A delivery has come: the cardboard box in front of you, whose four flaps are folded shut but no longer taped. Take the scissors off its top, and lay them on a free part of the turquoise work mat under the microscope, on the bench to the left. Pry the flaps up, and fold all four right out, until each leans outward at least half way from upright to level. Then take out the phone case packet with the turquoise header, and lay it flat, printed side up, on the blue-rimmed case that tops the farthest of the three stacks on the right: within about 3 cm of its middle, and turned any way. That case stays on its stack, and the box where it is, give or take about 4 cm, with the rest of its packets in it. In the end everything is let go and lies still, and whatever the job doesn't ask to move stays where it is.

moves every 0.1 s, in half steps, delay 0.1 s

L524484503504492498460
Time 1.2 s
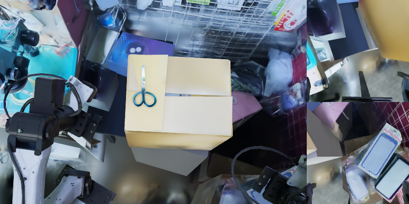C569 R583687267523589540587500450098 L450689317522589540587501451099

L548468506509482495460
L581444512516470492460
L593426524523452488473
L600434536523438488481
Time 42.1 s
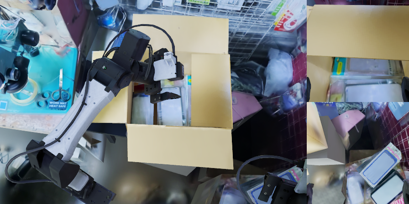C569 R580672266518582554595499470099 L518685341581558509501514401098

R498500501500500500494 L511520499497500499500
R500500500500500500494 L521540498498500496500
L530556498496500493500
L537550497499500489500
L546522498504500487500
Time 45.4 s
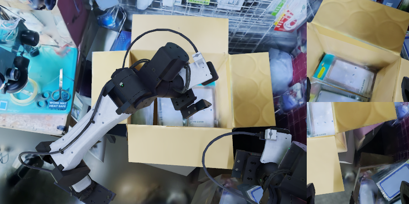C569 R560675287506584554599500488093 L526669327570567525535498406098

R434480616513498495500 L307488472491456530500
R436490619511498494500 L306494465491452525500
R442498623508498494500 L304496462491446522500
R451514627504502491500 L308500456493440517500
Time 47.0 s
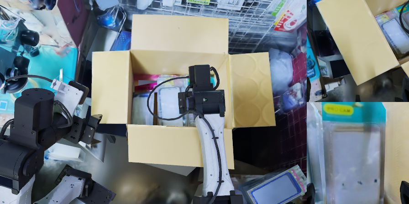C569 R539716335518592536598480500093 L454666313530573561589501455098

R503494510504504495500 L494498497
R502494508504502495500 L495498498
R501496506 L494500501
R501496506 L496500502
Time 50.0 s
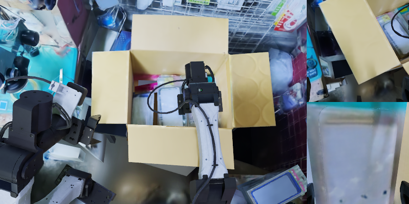C569 R540727335522595521597477501093 L453666313529573562590503456098

R505510493
R505506493
R505500493
R506502490
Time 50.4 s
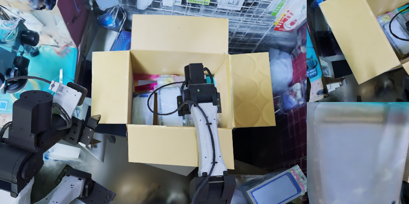C569 R540731335522596519597477502093 L453666313529573562590503456098

R506498490
R506496490
R506486490
R506478490
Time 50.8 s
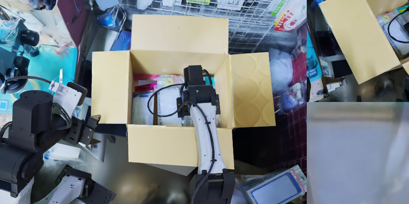C569 R540734335522596519597477502093 L453666313529573562590503456098

R506476490
R505474488
R507474487
R506474486
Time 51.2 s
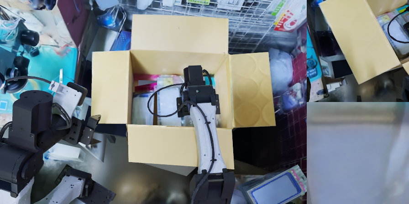C569 R540734335522596519597477502093 L453666313529573562590503456098

R505476488
R503484492
R500498496
R497506495
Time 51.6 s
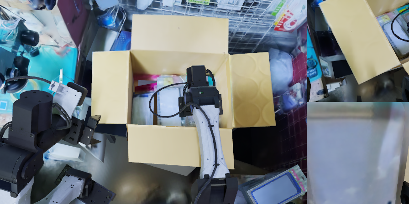C569 R541730335521595522598478500093 L453666313529573562590503456098

R497508495
R500508496
R501506497
R499506498
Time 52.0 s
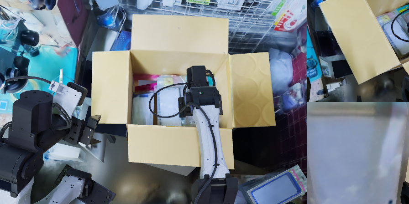C569 R541730334521596521598479501093 L453666313529573562590503456098

R500504500
R500504500
R501504502
R501504502
R501504502
hold
R501504502
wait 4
R501504502500500500467
R500504500500502500467
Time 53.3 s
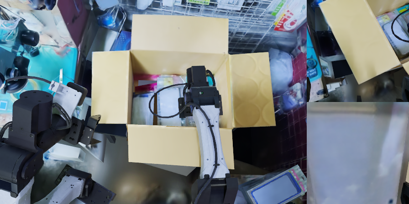C569 R541730334521596520598479501078 L453666313529573562590503456098

R498504501500500500483
R496504502501500502489
R496504502501500502489
R498504501500500500489
R496504502
R498504501
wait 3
R495478503503500501490
R491456505505500502490
R488420504513498502490
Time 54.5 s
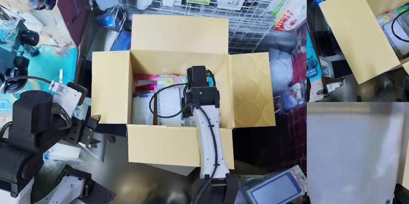C569 R541730334521596521598479501073 L453666313529573562590503456098

R488390499520498503490
R486360489527496504490
R482332482532494506490
R484296474542498507490
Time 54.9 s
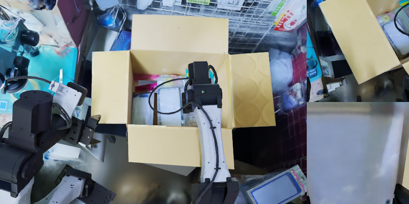C569 R540719336519594528598481500073 L453666313529573562590503456098

R489274470549502508490
R497276454556508507490
R503288444556512509490
R526322419548524509490
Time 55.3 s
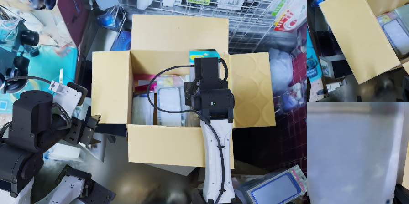C569 R539689333516584551599485494073 L453666313529573562590503456098

R548338410543534509490
R581384388524548508490
R611422370509558504490
R629456354497564504490
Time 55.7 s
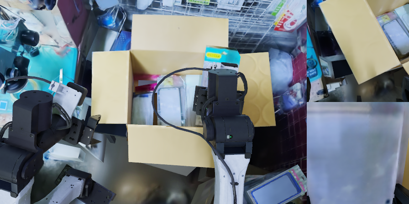C569 R547671320522577559597491476073 L453666313529573562590503456098

R631470344495566503490
R626474340498564501490
R624470343503562501490
R622468344505562497490
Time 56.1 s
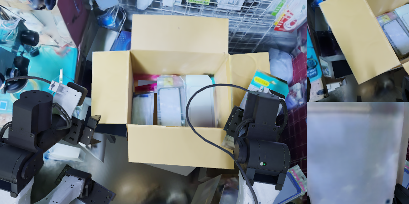C569 R569671298537582544584491447073 L453666313529573562590503456098

R620468350507560496490
R612484356503560496490
R606496361499560498490
R587536385491548505490
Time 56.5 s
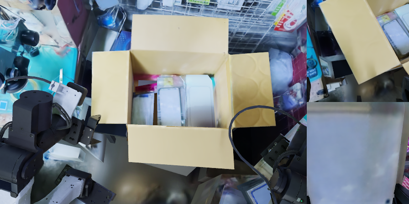C569 R589671276548583529562491422073 L453666313529573562590503456098

R573570406487536509490
R547604444486520512490
R533618476491508509490
R523622501495502507490
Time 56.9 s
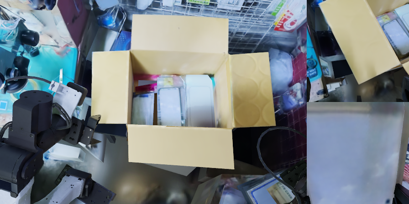C569 R598696262538592506550485415073 L453666313529573562590503456098

R523620510499500503490
R528614515503502501490
R530616514503502501490
R532616515503504501490
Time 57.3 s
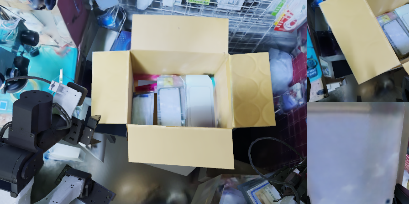C569 R598718262531595500550483415073 L453666313529573562590503456098

R533626516499504503490
R530626518499502503490
R527618517501502502490
R526598516505502497490
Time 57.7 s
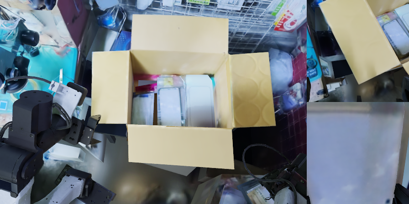C569 R600742262523597493551482416073 L453666313529573562590503456098

R526584516508502494490
R523544515509500491490
R523512515509500491490
R523488515507500492490
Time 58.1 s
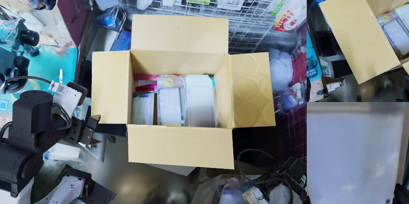C569 R601755263523597494550483415073 L453666313529573562590503456098

R518484509505500493490
R513484504
R511484503
R510486502
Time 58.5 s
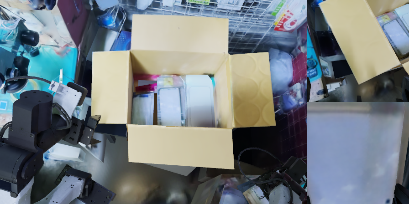C569 R602755263524597496550484415073 L453666313529573562590503456098

R508486503
R506486503
R505488502
R503492501
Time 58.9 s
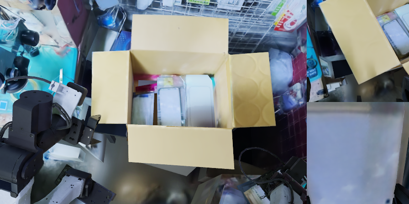C569 R603754264525597497550484415073 L453666313529573562590503456098

R499494498
R499494498
R499494498
R502494499
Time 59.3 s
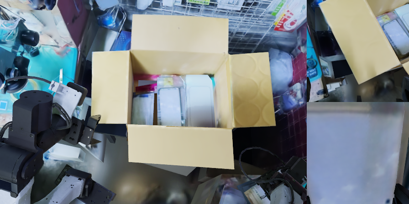C569 R602753264525597496550484415073 L453666313529573562590503456098

R503496501
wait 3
R500506500
R500512500
R500514500
R500520500
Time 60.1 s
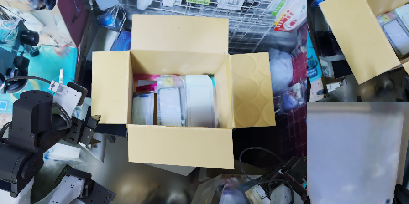C569 R603753264526597497550484415073 L453666313529573562590503456098

R497526499
R496530497
R495536494
R492540493
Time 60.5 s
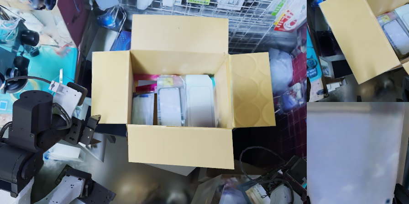C569 R604753265528596498549484415073 L453666313529573562590503456098

R491540491496500505490
R491544491496500505490
R491548491494500505490
R491546491494500505490
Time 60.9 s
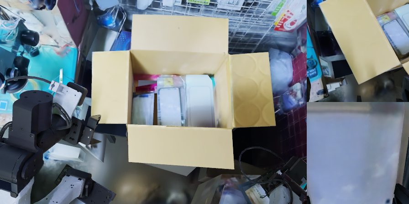C569 R604755265528596499549484414073 L453666313529573562590503456098

R491546491494500505490
R489546492496500505490
R489544492497500506490
R488542490497500506490
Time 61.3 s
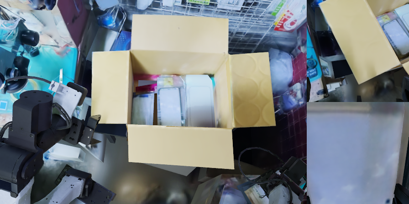C569 R604756265528596498549484414073 L453666313529573562590503456098

R500500500500500500490
hold
hold
hold
R500502500500500500519
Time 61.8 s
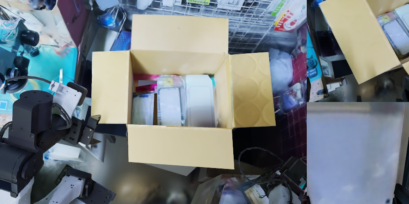C569 R604756265528596498549484414075 L453666313529573562590503456098

R500502500500500500519
R500502500500500500513
hold
hold
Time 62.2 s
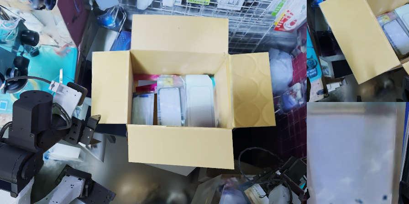C569 R604756265528596498549484414090 L453666313529573562590503456098

hold
R498484501
R496466502
R495450503
R492440502
R482430500502500499500
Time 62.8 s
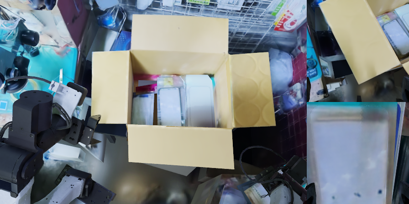C569 R605749266530595500549485414090 L453666313529573562590503456098

R474422498504498498500
R465404498507498496500
R461390502510498493500
R462398501511498494500
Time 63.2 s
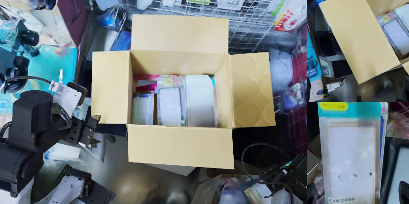C569 R602735266534594505550486414090 L453666313529573562590503456098

R466414500507500496500
R474456493
R481488494
R486506494497502506500
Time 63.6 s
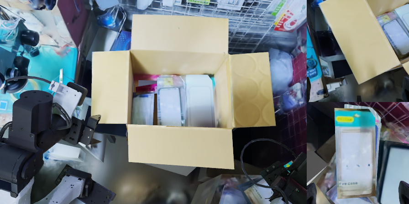C569 R600723266538592510550489414090 L453666313529573562590503456098

R489506497
R491504500
R494504501
R495504503
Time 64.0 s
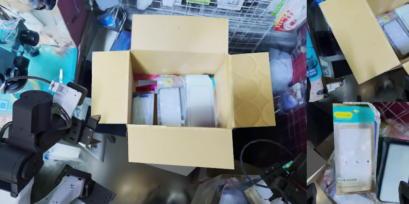C569 R599724266537593508549488414090 L453666313529573562590503456098

R497502504
R497502504
hold
hold
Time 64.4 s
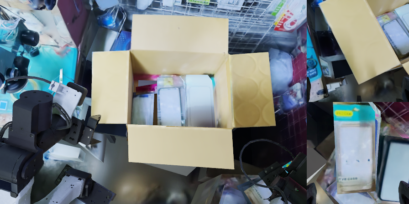C569 R598724266536593508549488414090 L453666313529573562590503456098

hold
hold
hold
hold
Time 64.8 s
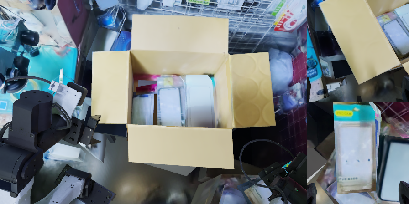C569 R598724266536593508549489414090 L453666313529573562590503456098

hold
hold
hold
hold
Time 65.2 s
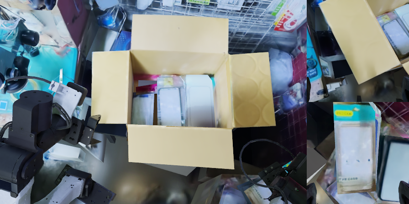C569 R598724266536593508549488414090 L453666313529573562590503456098

hold
hold
hold
hold
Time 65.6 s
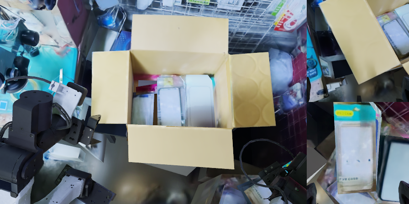C569 R598724266536593508549489414090 L453666313529573562590503456098

done
